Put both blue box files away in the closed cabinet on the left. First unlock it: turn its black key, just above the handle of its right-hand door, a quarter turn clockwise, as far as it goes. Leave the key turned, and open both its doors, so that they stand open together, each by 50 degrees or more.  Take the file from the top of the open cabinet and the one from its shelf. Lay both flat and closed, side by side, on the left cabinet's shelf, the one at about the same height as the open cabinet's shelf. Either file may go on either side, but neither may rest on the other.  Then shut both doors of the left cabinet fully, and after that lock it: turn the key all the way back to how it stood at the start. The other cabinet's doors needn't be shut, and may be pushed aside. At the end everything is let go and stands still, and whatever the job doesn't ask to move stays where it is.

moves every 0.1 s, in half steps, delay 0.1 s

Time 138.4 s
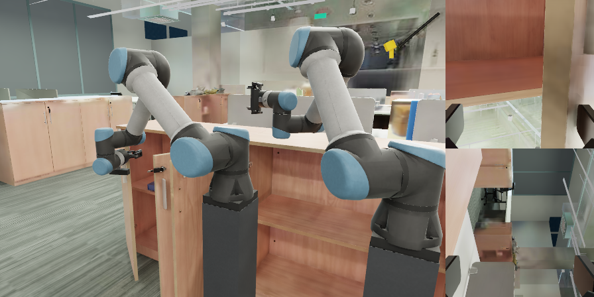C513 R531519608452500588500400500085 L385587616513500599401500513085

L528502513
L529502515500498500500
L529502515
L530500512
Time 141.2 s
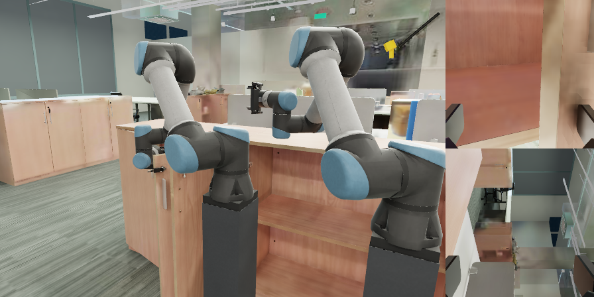C513 R531519608452500588500400500085 L419587638511500599401500511085

L522502521
L523502523
L523502523
L521502523
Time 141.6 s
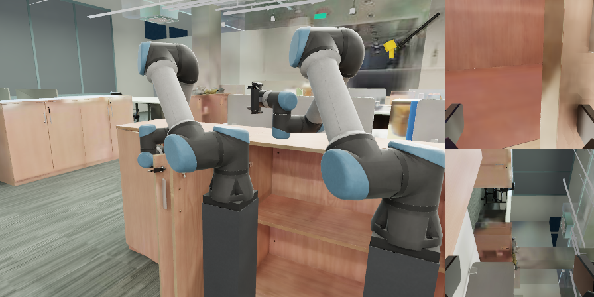C513 R531519608452500588500400500085 L423587642511500599401500511085

L518502522
L516502522
L515504517
L513504517
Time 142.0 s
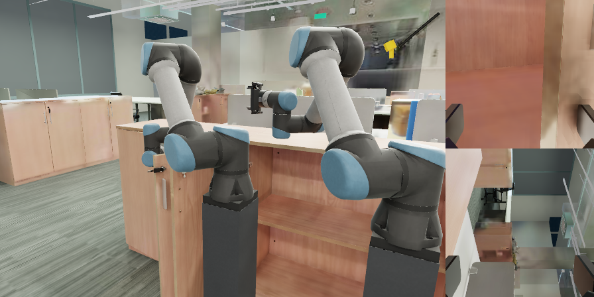C513 R531519608452500588500400500085 L426586646511499599401500511085

L512506515
L512506515
L510508514
L509510512
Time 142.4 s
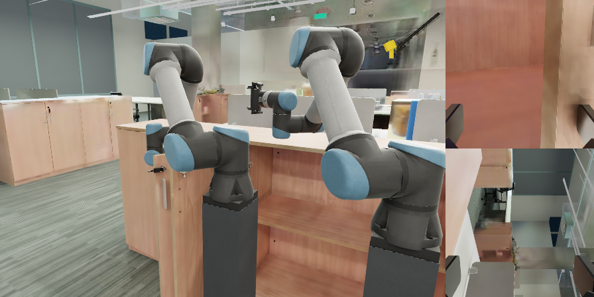C513 R531519608452500588500400500085 L428586648511499599401500511085

L507510511
L509510510
L507510511
L506510509
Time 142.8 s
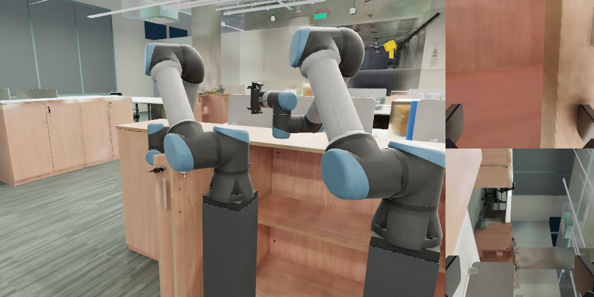C513 R531519608452500588500400500085 L429586650511499599401500511085

L506510507
L506510507
L506510507
L504510507
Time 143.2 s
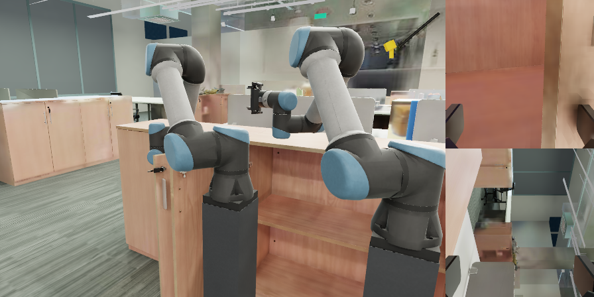C513 R531519608452500588500400500085 L430586651511499599401500511085

L504510505
L504510505
L504510505
L504510505
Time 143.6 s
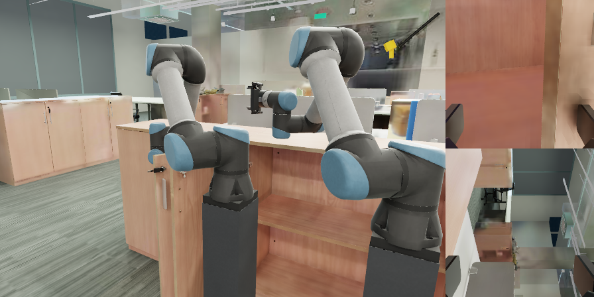C513 R531519608452500588500400500085 L431586652511499599401500511085

L504510505
L504510505
L504510505
L504510505
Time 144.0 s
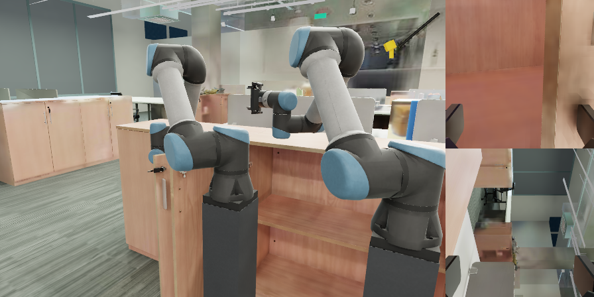C513 R531519608452500588500400500085 L431585653511499599401500511085

L504512505
L504512505
L503510503
L503510503
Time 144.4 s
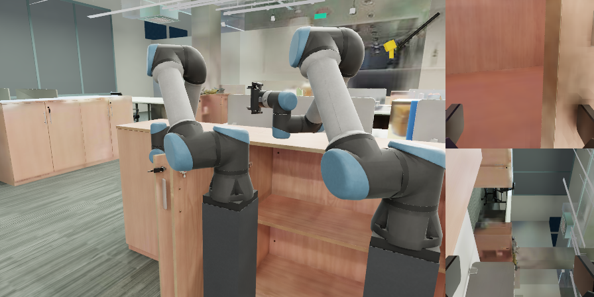C513 R531519608452500588500400500085 L432586654511499599401500511085

L502510501
L502510501
L500508500
L500508500
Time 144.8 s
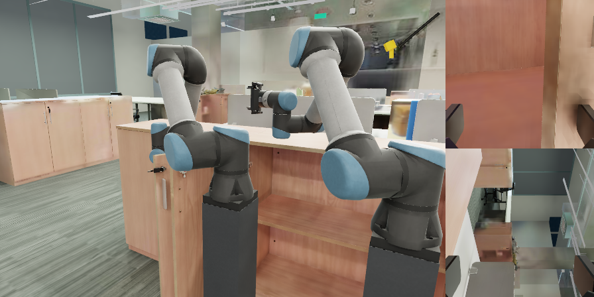C513 R531519608452500588500400500085 L432586654511499599401500511085

L500506500
L500504500
hold
hold
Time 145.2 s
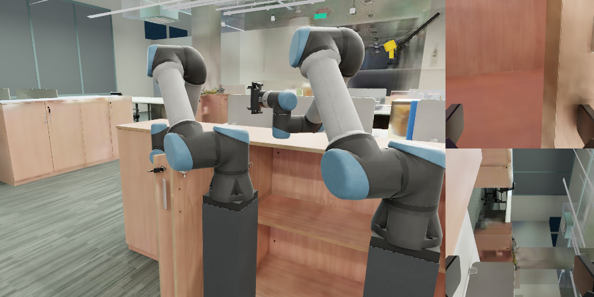C513 R531519608452500588500400500085 L432587654511500599401500511085

hold
L498500494498498499500
L491496482493498498500
L482490464489496497500
L474482441484496494500
L469476417479494493500
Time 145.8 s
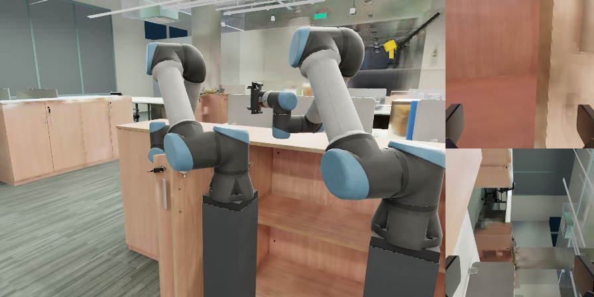C513 R531519608452500588500400500085 L430586648509506599400503509085

L465470395475494490500
L468466376472492487500
L476462357469492484500
L486458342466490482500
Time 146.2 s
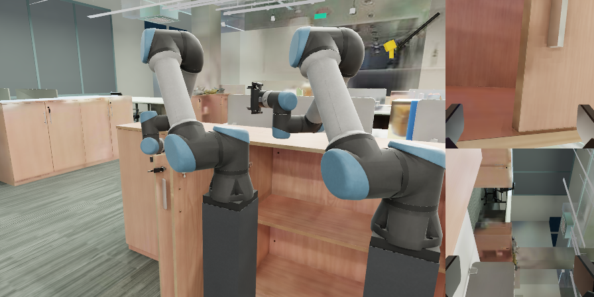C513 R531519608452500588500400500085 L424582627506524597401512503085

L497454329466490480500
L509452321466490476500
L524450315468490474500
L539448315470490473500
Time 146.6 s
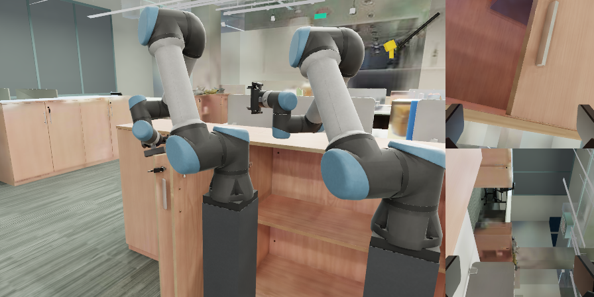C513 R531519608452500588500400500085 L425574595506544590404527493085

L552446320472490472500
L561448330474490472500
L569450342476490471500
L573452356478492473500
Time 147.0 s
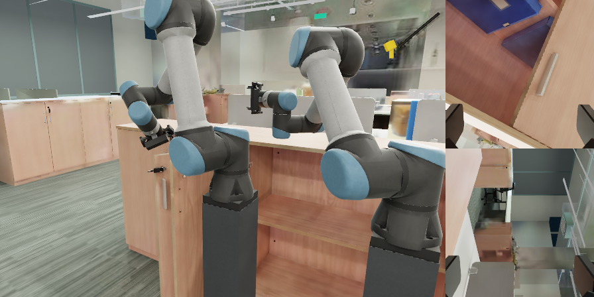C513 R531519608452500588500400500085 L435565563509558581411541481085

L572456375482492474500
L565462395485492477500
L556468416489494482500
L543476438492496488500
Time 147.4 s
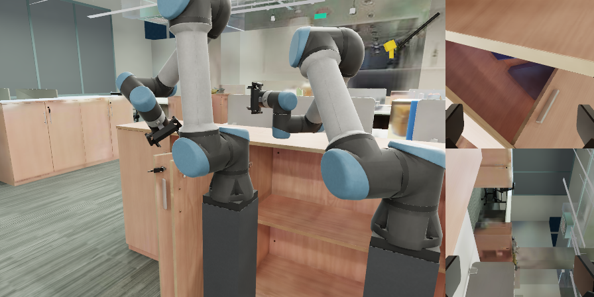C513 R531519608452500588500400500085 L447558543515564575419552472085

L529484463496498493500
L514494484
L505498495
hold
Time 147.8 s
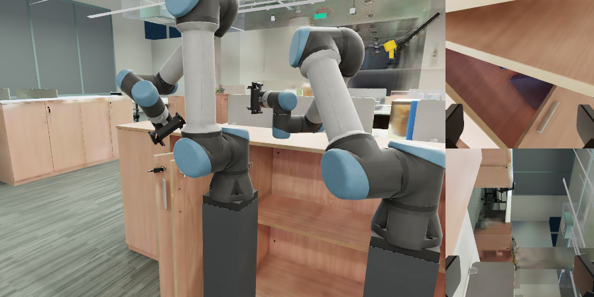C513 R531519608452500588500400500085 L451556539517565574421554470085

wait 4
L502504499496498499500
L507520504486498495500
L512540507472498495500
L517558508455500496500
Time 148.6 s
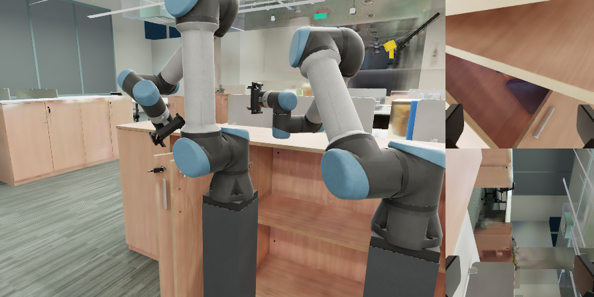C513 R531519608452500588500400500085 L452560539517571569422553465085

L518564505444500501500
L515564502440498508500
L510558497440498516500
L503546497444500522500
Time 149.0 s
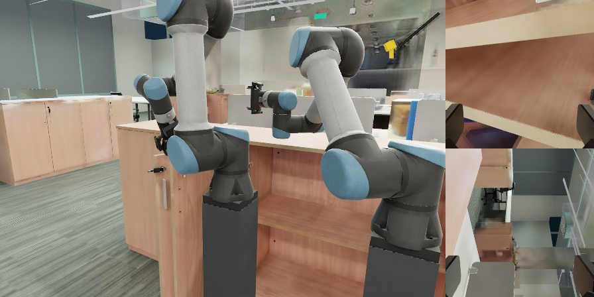C513 R531519608452500588500400500085 L455571539513591539421533448085

L497530497449502526500
L494516500460504528500
L490506503469504525500
L493502506482502517500
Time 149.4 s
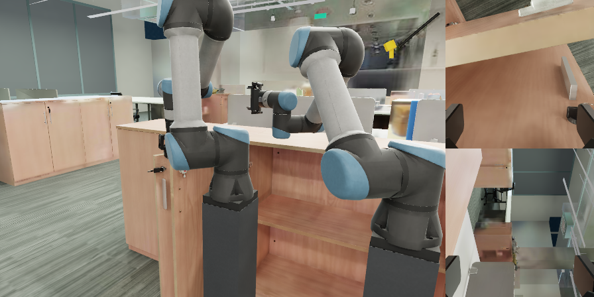C513 R531519608452500588500400500085 L454576538498599512417505444085

L495500505492500508500
hold
hold
hold
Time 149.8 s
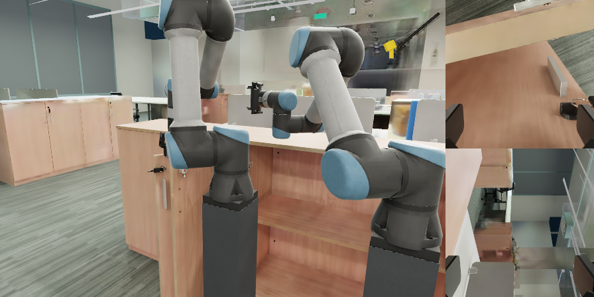C513 R531519608452500588500400500085 L454576539494599508417500444085

hold
L494504510500500500460
L488508518500500500460
L482508526501502502460
L481506528502504501460
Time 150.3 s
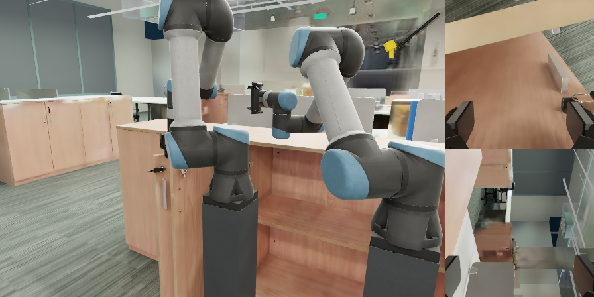C513 R531519608452500588500400500085 L452577541494599508417500444055

L484504523502504501462
L484504523505506503472
L484504523507510504482
L481502528507510504500
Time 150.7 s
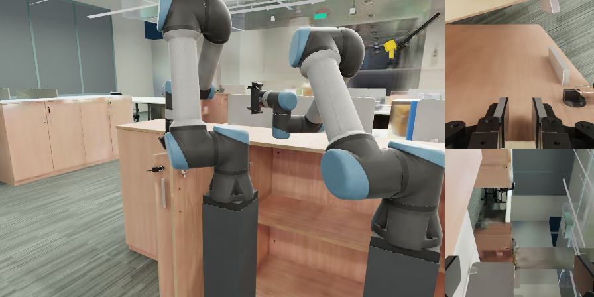C513 R531519608452500588500400500085 L449577545493599511415500448017

L481502528507510504500
L481502530507510504500
L481504528509510504500
L481504528507510504500
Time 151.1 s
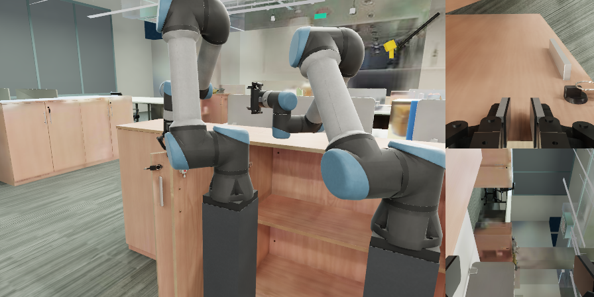C513 R531519608452500588500400500085 L446578550491598516411500454017

L483502528507510504500
L483502529507510504500
L483502529509510504500
L484504531509510504500
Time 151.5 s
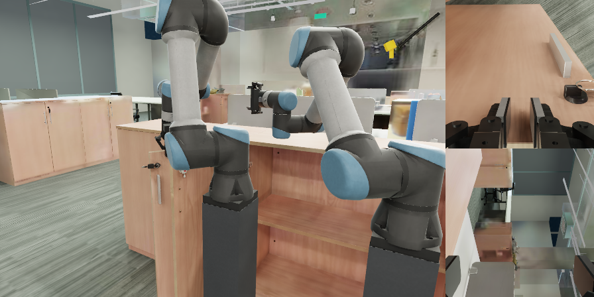C513 R531519608452500588500400500085 L443578555490597521409500459017

L485502529507510502500
L486502531507510502500
L486502531509510502500
L486504531509510504500
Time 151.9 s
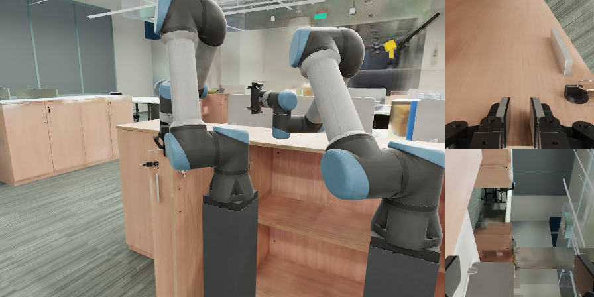C513 R531519608452500588500400500085 L440578561490596527406500465017

L486504531510512506500
L486504533512514507500
L488504530514516506500
L488504530514516506500
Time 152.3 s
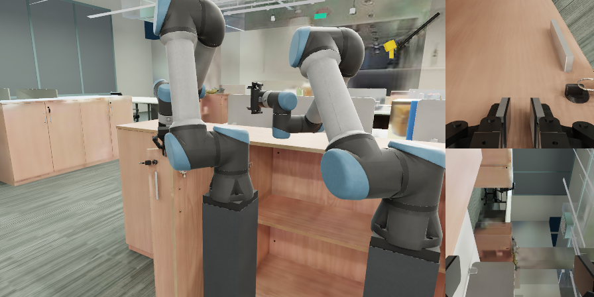C513 R531519608452500588500400500085 L438579566489593534404499473017

L489506530512518507500
L489506530512516507500
L490506532512516507500
L490504532514516506500
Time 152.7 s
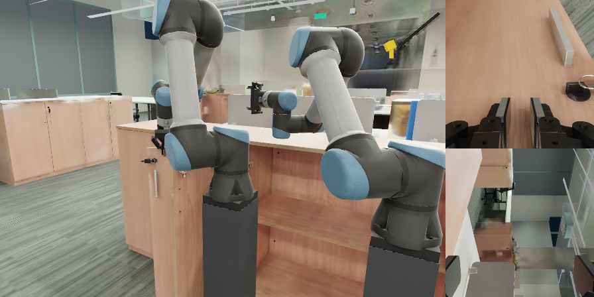C513 R531519608452500588500400500085 L436580572489590543401496483017

L490504532514516506500
L490504532514516506500
L492506531514516506500
L492506531512516507500
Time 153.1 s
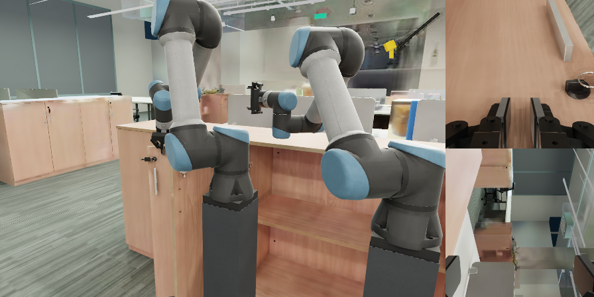C513 R531519608452500588500400500085 L434581578490585552400493493017

L494504531514514506500
L494506531514514506500
L494506531514514506500
L494506531512516507500
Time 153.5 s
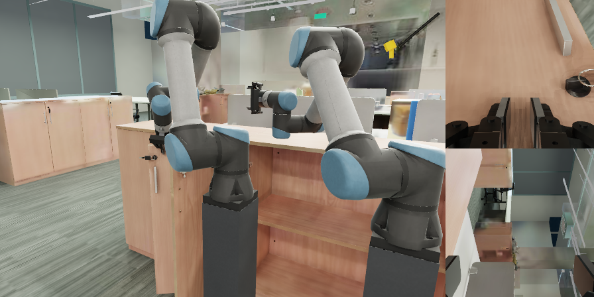C513 R531519608452500588500400500085 L433582583492580560401489502017

L494504533512514507500
L496504532514514506500
L496504532514514506500
L496504532515516508500
